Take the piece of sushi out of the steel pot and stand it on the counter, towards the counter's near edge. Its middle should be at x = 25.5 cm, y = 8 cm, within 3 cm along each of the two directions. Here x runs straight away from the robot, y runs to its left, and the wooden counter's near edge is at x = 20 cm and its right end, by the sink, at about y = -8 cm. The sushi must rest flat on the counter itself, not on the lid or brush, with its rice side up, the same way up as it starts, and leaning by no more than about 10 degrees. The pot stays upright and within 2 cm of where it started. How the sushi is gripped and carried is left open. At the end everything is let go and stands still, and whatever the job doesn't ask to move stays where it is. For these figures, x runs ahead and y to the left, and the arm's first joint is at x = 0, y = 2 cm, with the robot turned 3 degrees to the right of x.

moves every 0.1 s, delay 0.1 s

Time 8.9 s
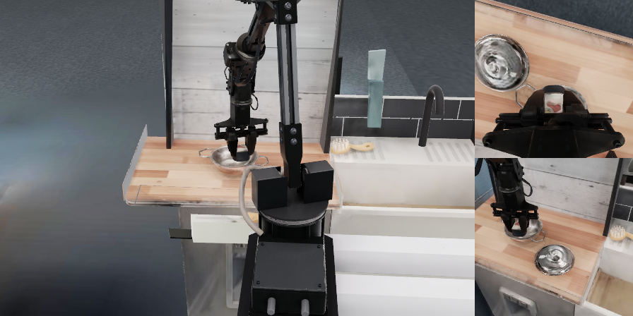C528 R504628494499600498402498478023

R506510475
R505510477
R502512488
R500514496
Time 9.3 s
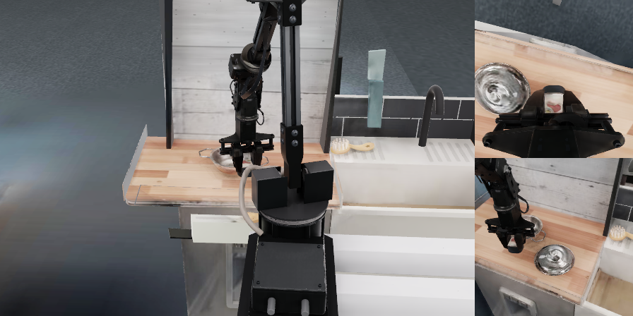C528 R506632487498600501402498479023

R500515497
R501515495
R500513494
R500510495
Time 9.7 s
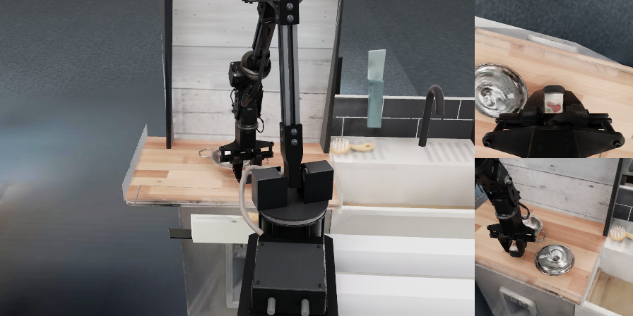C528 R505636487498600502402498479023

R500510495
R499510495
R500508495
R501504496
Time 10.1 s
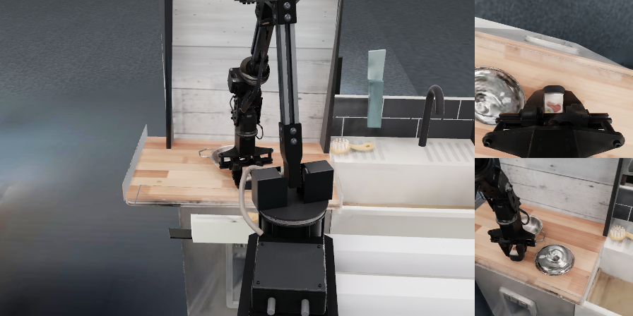C528 R505639487498600502402498479023

R501501498
R501501498
R501501497
R501501498
R501501498
R501501498
R501501498
R501501498
R501501498
R500501498
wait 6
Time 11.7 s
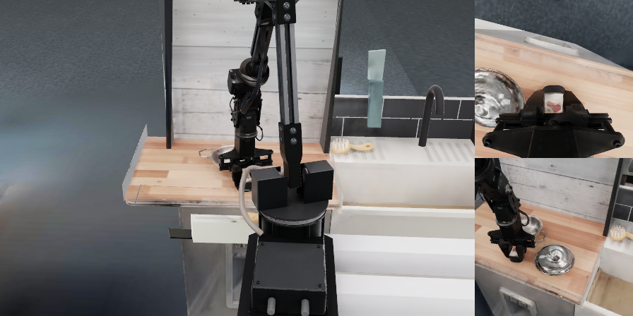C528 R505639487498600501402498479023

hold
R500500500500500500519
R500499500500500500519
R500497500500500500512
R500496501
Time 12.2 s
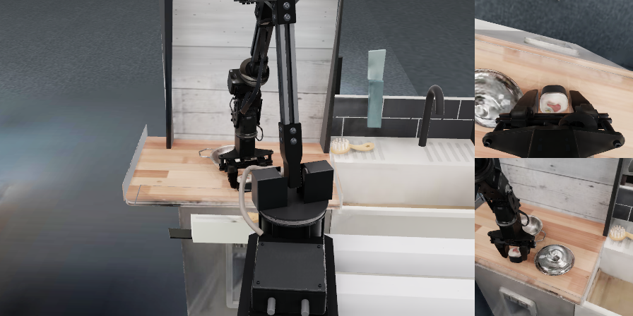C528 R505639486498600501402498479041

R500486501
R500476501
R499462504
R499454506503500501500
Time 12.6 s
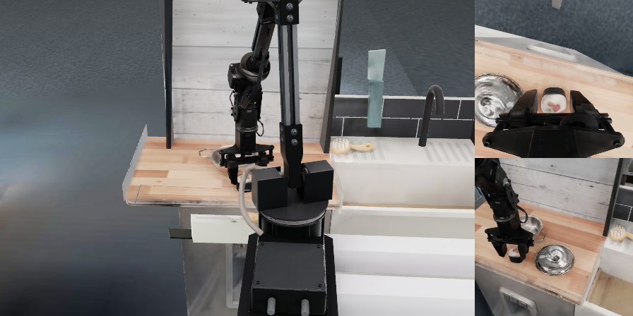C528 R506632483499600496402499479041

R498469507504500501500
R499489506505500501500
R500498502
R499497502
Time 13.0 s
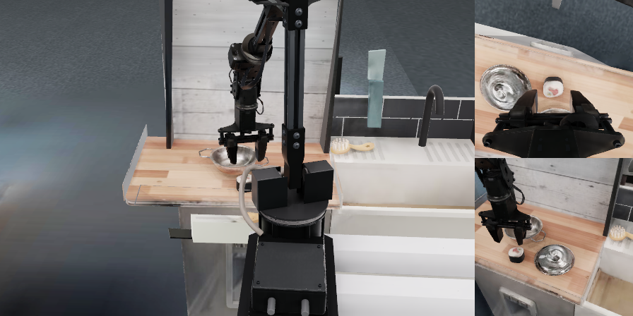C528 R505625485499600498402498479041

R499497503
R499497503
R499497503
R499497502
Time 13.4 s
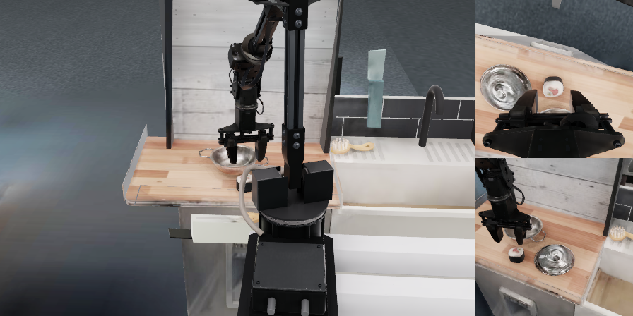C528 R505625485499600498402498479041

R500497503
R500497503
R499497503
R499497503
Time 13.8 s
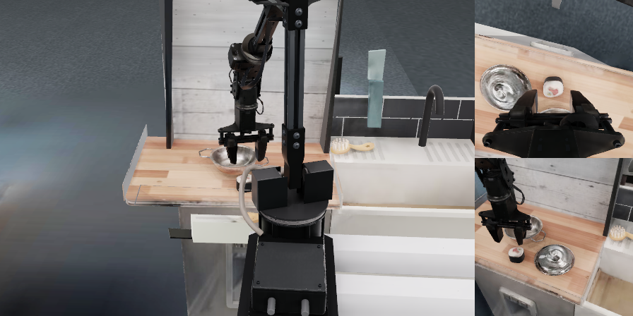C528 R505625485499600498402498479041

R499497503
R499497503
R499497503
R500497503
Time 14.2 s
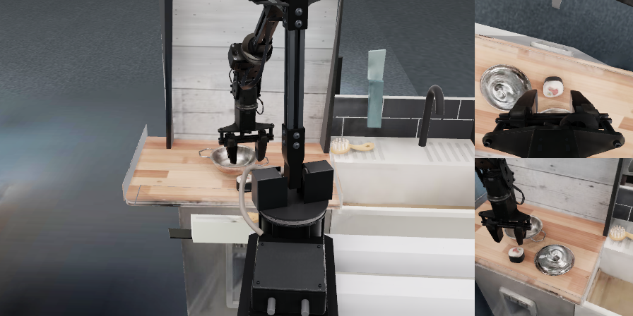C528 R505625485499600498402498479041

R500497503
R499498502
R499498502
R499498502
R499498502
R500497502
R500498502
R499498502
R499497502
R500498502
R500498502
R499497502
R499498502
R499498502
R500498502
R500498501
R500498502
R499498502
R499498501
R500498502
R500497502
done
